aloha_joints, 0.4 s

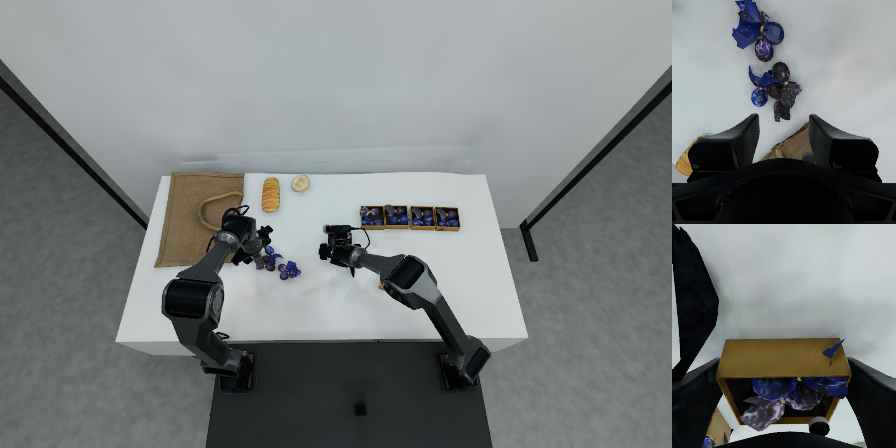R joints 42 138 -90 -34 33 75, 388 15 26, 44 2 -90, 1 100 2, 85. L joints -8 99 -61 5 51 -59, 327 273 157, 14 3 -99, -74 67 -8, 47. Camera -116 29 1141, 48 0 -88, 0 -100 0
[-0.144, 1.720, -1.073, 0.094, 0.884, -1.028, 0.47, 0.738, 2.405, -1.567, -0.597, 0.581, 1.306, 0.85]

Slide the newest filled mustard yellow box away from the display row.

[-0.144, 1.720, -1.073, 0.094, 0.884, -1.028, 0.49, 0.869, 2.416, -1.587, -0.596, 0.731, 1.558, 0.83]
